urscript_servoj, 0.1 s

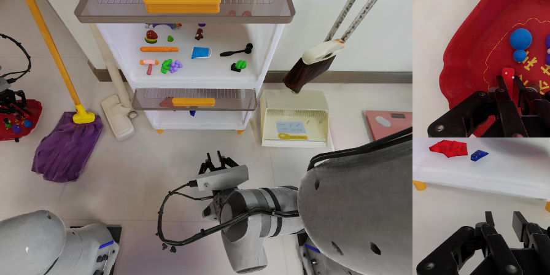R joints 59 10 13 -156 -114 120 -17, 288 -15 101, 88 21 -42, 23 -97 0, 32. L joints 26 55 22 -74 -20 112 5, 510 829 16, -17 -17 -97, -71 71 0, 15. Camera 66 3 711, 43 1 -90, 2 -100 -1
servoj([1.0346, 0.1743, 0.2261, -2.7157, -1.9978, 2.0994, -0.2919]) # right
rq_move(162) # right
servoj([0.4539, 0.9686, 0.3796, -1.2922, -0.3519, 1.9536, 0.0850]) # left
rq_move(211) # left

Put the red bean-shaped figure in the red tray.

servoj([0.4644, 0.9922, 0.3777, -1.2463, -0.3493, 1.9227, 0.0798]) # left
rq_move(254) # left
